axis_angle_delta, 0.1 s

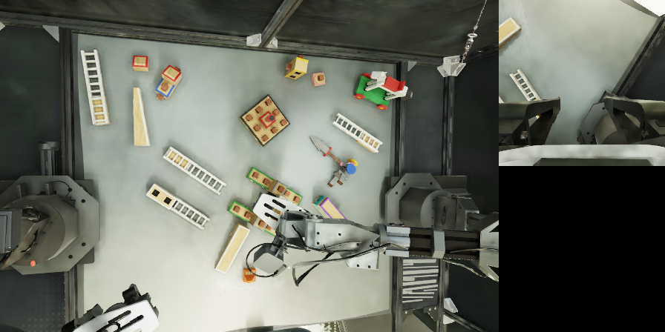R 25 -25 71, 1 -3 -100, -49 -87 2, 49. L -100 300 195, -4 -1 -100, -46 89 1, 53. Camera 144 198 711, -3 -24 -97, 1 -97 24

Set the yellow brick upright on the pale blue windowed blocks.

right position: 0.1 0.3 2.3; rotation: 1.00 -0.07 -0.01 0.5; gripper: 5.0
left gripper: 5.4
